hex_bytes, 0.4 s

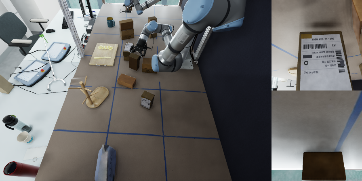R -81 933 2097, 4 52 86, -100 0 4, 88. L 3 860 951, -40 50 -77, 89 -1 -46, 85. Camera 1003, 1 82 57, 100 -1 0

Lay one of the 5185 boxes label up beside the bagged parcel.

8008008008008008000005878C595D74283447A7C5
